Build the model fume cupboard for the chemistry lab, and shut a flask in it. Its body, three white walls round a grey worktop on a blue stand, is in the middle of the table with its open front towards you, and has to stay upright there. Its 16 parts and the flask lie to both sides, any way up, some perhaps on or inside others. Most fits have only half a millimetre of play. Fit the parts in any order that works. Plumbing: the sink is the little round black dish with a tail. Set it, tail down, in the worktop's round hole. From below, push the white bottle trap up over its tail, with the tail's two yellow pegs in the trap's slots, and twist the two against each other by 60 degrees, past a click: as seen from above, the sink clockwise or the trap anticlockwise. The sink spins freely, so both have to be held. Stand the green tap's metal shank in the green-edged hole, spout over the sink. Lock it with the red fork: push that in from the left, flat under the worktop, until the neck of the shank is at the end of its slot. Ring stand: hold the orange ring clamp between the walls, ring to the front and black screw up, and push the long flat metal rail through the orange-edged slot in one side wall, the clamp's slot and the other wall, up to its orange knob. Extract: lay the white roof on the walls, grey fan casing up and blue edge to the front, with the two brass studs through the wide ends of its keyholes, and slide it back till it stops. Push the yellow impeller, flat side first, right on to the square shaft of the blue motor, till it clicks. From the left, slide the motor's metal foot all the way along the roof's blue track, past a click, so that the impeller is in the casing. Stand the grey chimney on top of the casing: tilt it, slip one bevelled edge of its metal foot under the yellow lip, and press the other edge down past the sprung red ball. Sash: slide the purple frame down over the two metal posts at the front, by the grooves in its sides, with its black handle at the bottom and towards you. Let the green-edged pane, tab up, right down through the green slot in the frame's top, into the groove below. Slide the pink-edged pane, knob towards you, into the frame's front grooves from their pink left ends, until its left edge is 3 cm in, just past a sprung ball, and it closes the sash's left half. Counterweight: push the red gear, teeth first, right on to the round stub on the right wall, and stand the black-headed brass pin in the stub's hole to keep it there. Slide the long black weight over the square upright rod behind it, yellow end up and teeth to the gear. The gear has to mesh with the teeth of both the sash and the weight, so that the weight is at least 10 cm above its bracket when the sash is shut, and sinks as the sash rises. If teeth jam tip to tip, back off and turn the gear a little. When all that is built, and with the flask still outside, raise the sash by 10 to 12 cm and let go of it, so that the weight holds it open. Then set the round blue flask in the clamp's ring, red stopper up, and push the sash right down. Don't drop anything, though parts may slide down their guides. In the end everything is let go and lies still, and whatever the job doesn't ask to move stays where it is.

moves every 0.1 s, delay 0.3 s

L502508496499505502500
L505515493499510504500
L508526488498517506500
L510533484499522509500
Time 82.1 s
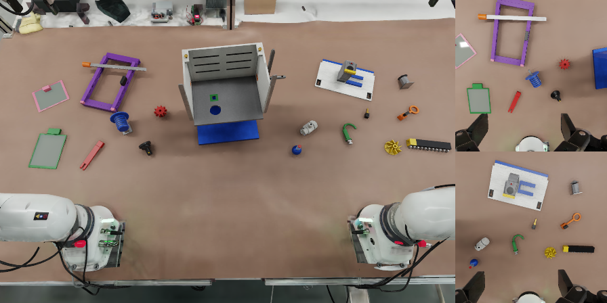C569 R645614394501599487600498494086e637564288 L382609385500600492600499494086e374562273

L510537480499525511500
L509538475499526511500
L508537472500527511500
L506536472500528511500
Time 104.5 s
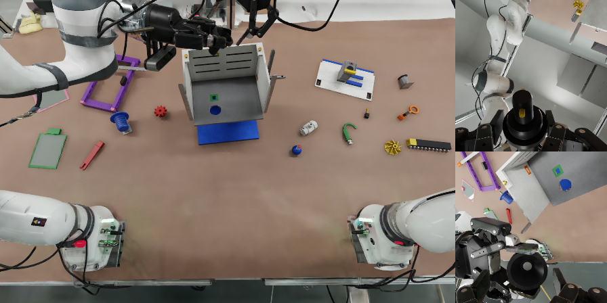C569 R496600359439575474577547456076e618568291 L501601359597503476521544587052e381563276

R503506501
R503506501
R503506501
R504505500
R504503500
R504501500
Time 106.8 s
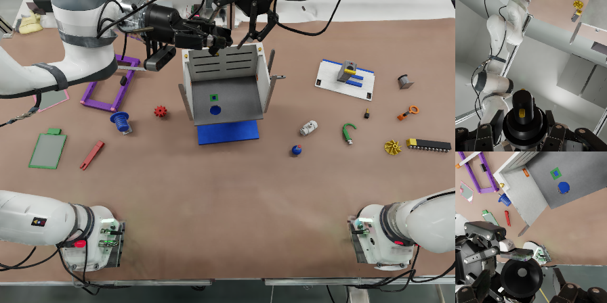C569 R497602359440576475577546457061e618567289 L501601359597503476521544587052e381563275

R500500500499500499460
R500500500499500499460
hold
hold
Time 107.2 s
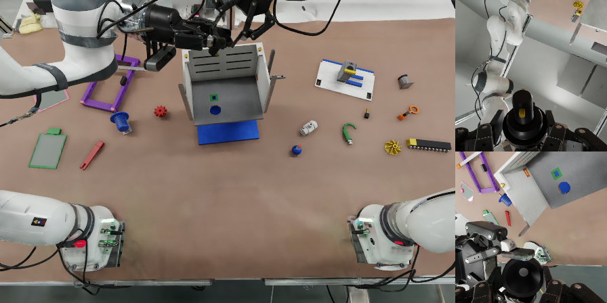C569 R496602359440576475577547457051e618567289 L501601359597503476521544587052e381563275

hold
hold
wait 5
L500500501499500500514
L500500501499500500514
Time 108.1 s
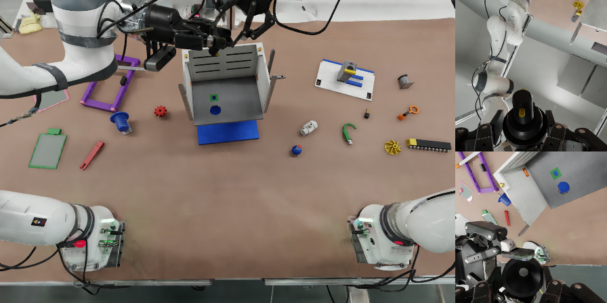C569 R496602359441576475578546457051e618567290 L501601358597503476521544587052e381563275

L500500501499500500514
L500500501499500500508
R498498502 L502500498
R498498502 L503500497
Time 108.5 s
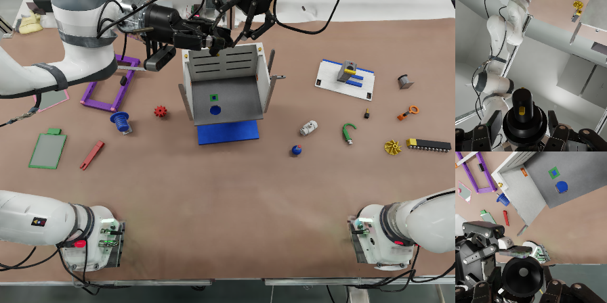C569 R497602359441577474578545456051e618568290 L500601359597503476520544587062e381563275

R498498502 L503500497
R498498502 L503500497
R498499501 L503500497
R498499501 L502500498
R498500501 L502500499
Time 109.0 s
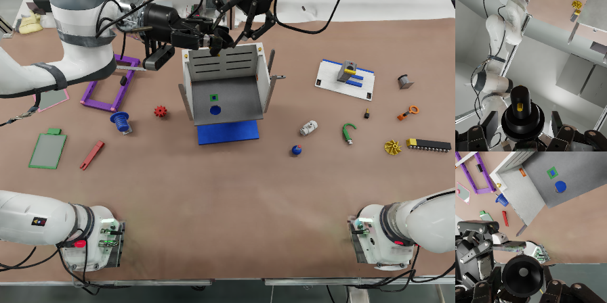C569 R497602359442577474578544455051e618568290 L500601359597503476520544588066e381563275

hold
hold
hold
hold
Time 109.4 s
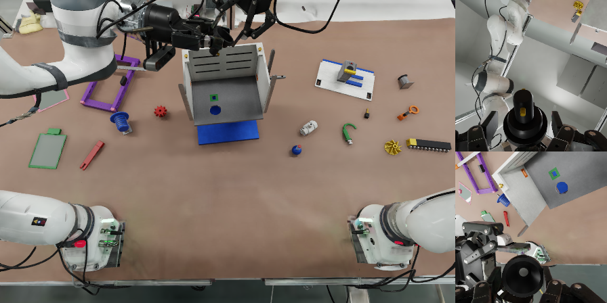C569 R497602360441577475578545456051e618568290 L500601359597503476520545587066e381563275

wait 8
L492500503
L483500505
L474499506
L468500506
L461502505
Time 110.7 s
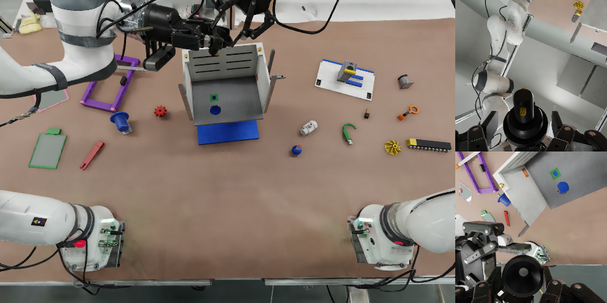C569 R496602359441576474578546456051e618568290 L500600360597502476520545587066e380563275

L456504504
L457504502502501503500
L461503500502500503500
L467507496505503504500
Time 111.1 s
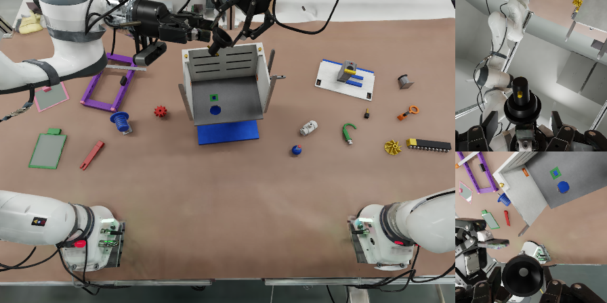C569 R496602359441576474578546456051e618568290 L492599363597500476521545587066e379563276

L470511493509506506500
R499511500501503497490 L468517492514511508500
R498522501501505493490 L464519496518514509500
R496536501502509488490 L463519500519516508500
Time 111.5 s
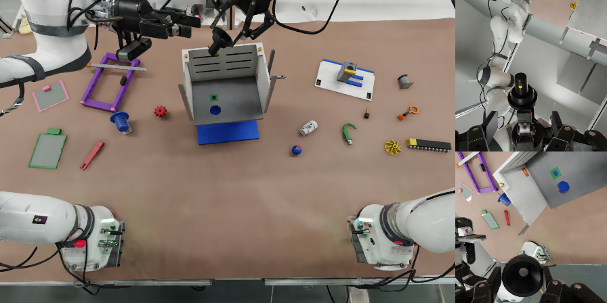C569 R496602359441576474578546456051e617568290 L482601365597503475522544587066e378562276

R496546502502511484490 L464519505518516508500
R496541502502511485490 L472517507515514506500
R496543503502511485490 L473518508514514505505
R496545506503512484490 L473519507515515506505
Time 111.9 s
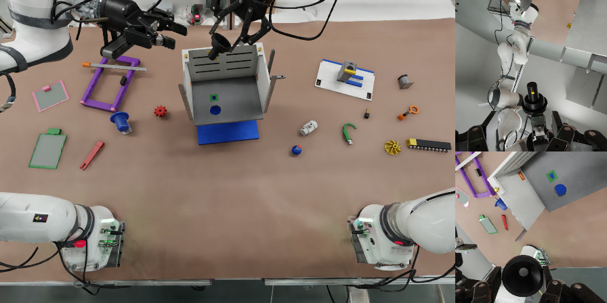C569 R495608359443579477578542453051e617568290 L473605363593515466528533590066e377563277

R497540507503511485490 L474518506513514505505
R495543507503511484490 L472517507514515506500
R494544507503512484490 L470518506515515506500
R495540508503511485490 L472516506513514505500
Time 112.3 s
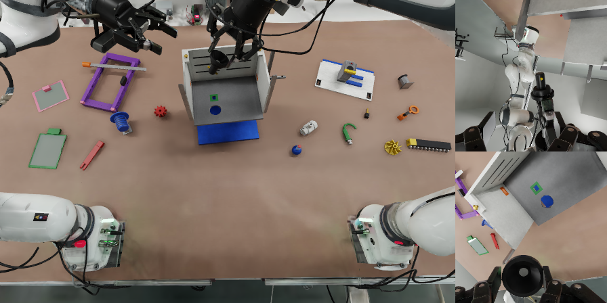C569 R494622359454587484578531445051e614569291 L465610364586527457538522590071e377563282

R494541509503512485490 L470516506514514506500
R494543510503512484490 L468517506514515506500
R494537510504511486490 L471515506513514506500
R492539511504512485490 L469515506513515506500
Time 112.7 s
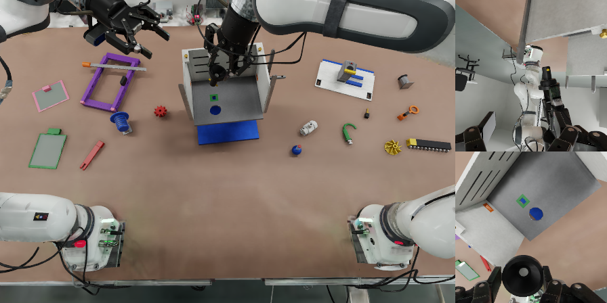C569 R492635359466593488576520438051e610571293 L458615365579538452547513588071e376564286

R491540512504513485490 L468517506514516506500
R491535512504511486490 L470516506512514505500
R491538511503511485490 L468516506513515506505
R492540512503512484490 L466517506514516506505
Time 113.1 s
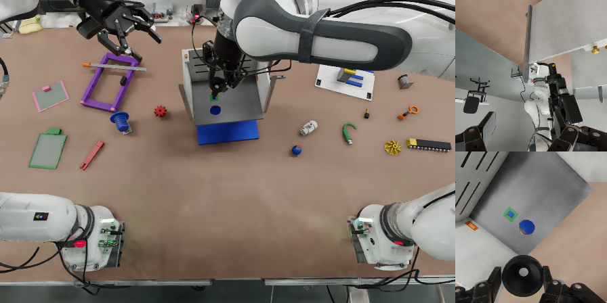C569 R492646359476597492572512432051e606574295 L451619366572548450555506583071e376565288

R494534512503511485490 L469515505512514506500
R494533512503510487490 L467516506513515506500
R494533512504509488490 L463518506515517507500
R497530512504507491490 L459521507518519508500
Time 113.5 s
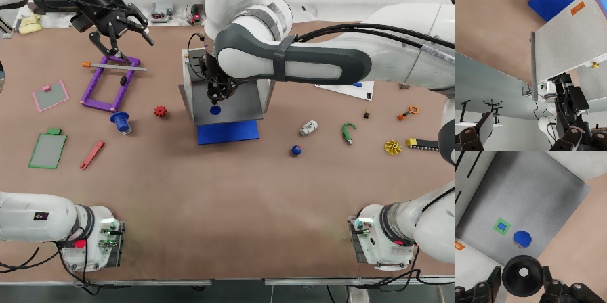C569 R489660359490599495565503424051e598580299 L443624367561561449565498576077e376565289

R498528511503505493490 L458522508519519509500
R500517511503504495490 L458521507520519509500
R500507512504503497490 L459520505520519510500
R499499512504503498490 L459520502521519510505
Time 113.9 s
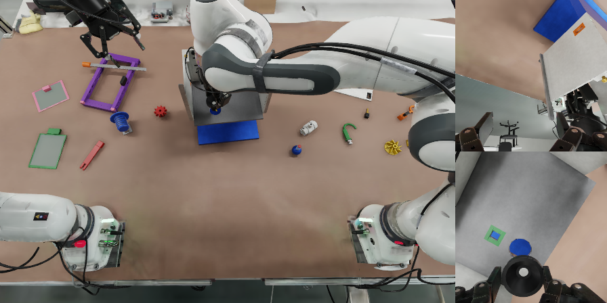C569 R488671359498600496561498421051e593585302 L433630369548572450576493564076e376565289

R499496511504502498490 L459521499521519510505
R499496510504502498490 L458522496521520510506
R500497510504502498490 L457523494521520510500
R499498507503502498490 L457523493521520511500
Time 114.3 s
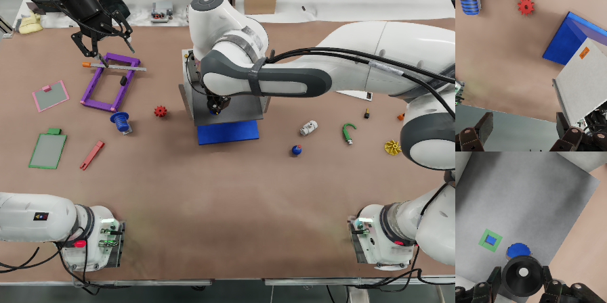C569 R488673360499600495561497420051e591587303 L423636373535583457586490551079e376564287

R499500504 L457523493521520511500
L457523493520520511500
L460521492519519510500
L467517491515515509500
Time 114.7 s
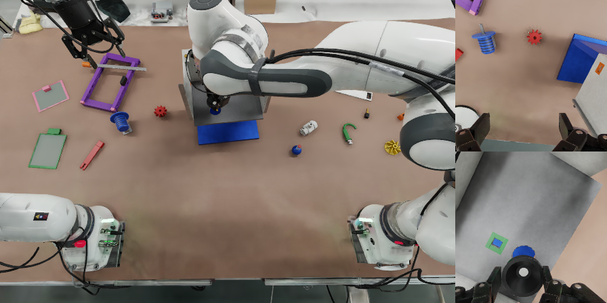C569 R488672362500600499559499419052e591587303 L411643375520594472594489531083e376563277

L470514491513513508500
L472511492511512507500
R501499499 L474510494510511507500
L476509494508510507500
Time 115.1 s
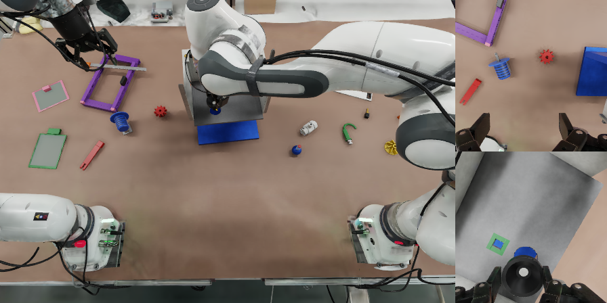C569 R488673362501600499559499419052e590588303 L403648375510598485598492517083e376562268

L479507494507508506500
L480506494506508505500
L481505494506508505500
L480505494506508505500
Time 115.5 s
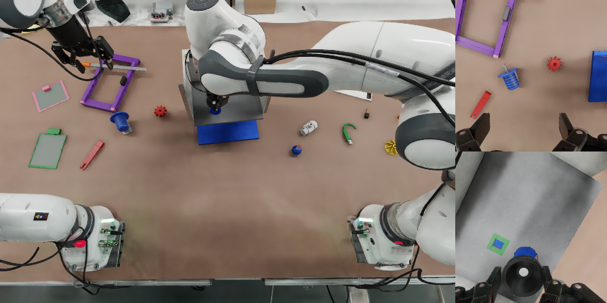C569 R488673362501600499559499419052e590588303 L399651376506600492599495509083e375562263

L480504494506507506500
L483503494505506505500
L486501493504505504500
L488500493503504504500
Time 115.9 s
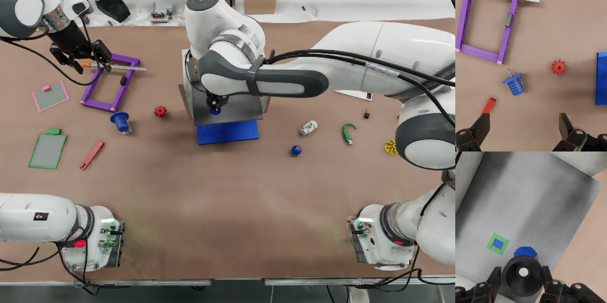C569 R488673362501600499559499419052e590588303 L396652376504600497600496505083e375562261

L489499494502504504500
L489499494502504504500
L489499495501504504500
L491499495501503503500
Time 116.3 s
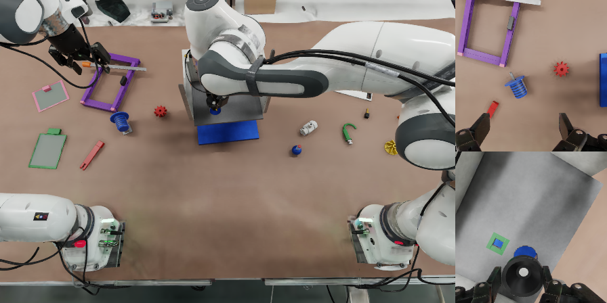C569 R488673362501600499559499419052e590588303 L395653376503600499600497504083e375562259

L494499496
L496500498
L498500499
hold
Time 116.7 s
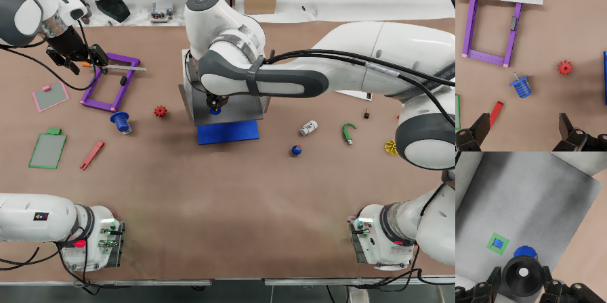C569 R488673362501600499559499419052e590588303 L393653375500600499600500501083e375562258

hold
L501501502
hold
hold
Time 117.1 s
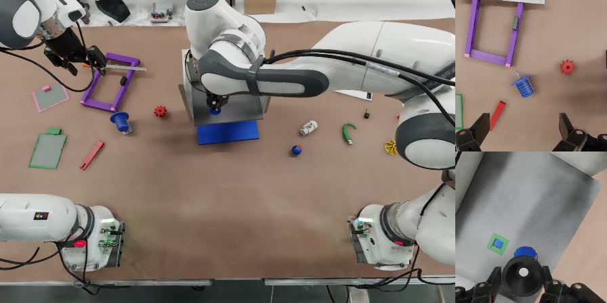C569 R488673362501600499559498419052e590588303 L392653374500600500600500500083e375562256

hold
hold
hold
hold
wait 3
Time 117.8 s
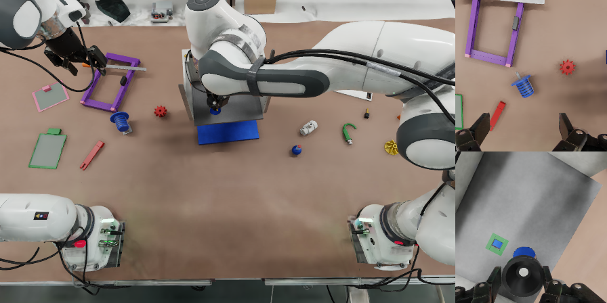C569 R488673362501600499559498419052e591588303 L392653374499600500600501500083e375562256

R499503500
R499506500
R499508500501500501490
R498510501
R498508502
R499505502
R499501502
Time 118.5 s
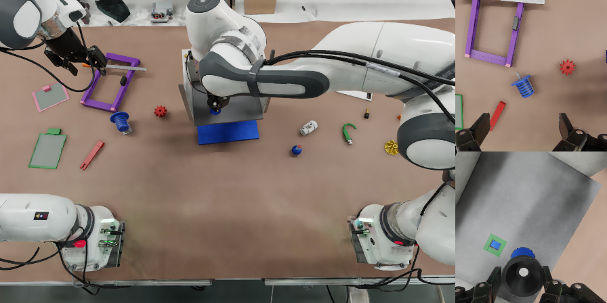C569 R488674362501600498559498419052e591588303 L392653374499600500600501500083e375562256

R499500502 L500498501
R498501502 L500498501
R498504502 L500498501
R499506502
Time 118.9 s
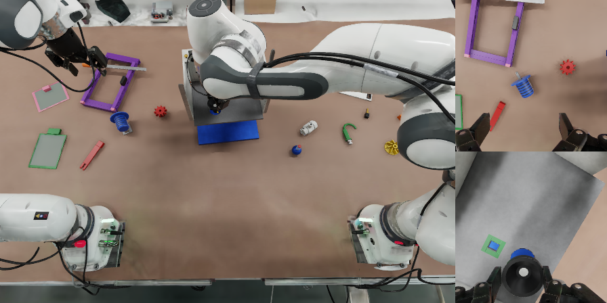C569 R489675362501600498559498419052e591588303 L392653374500600500600500500083e375562257

R499508502
R499508502
R499508502
R499508503
